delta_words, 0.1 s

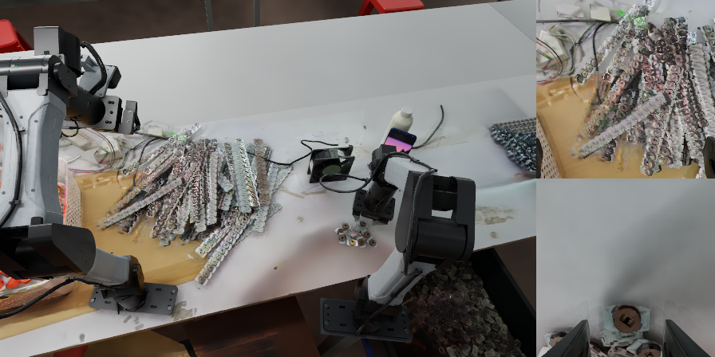R 296 811 433, 0 100 1, 95 1 -30, 46. L -319 519 501, 4 87 49, 100 0 -9, 98. Camera 842, 2 82 57, 100 -3 0

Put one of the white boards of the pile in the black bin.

R left 1 down 11 near 5 tipnear 1 ccw 1 L right 0
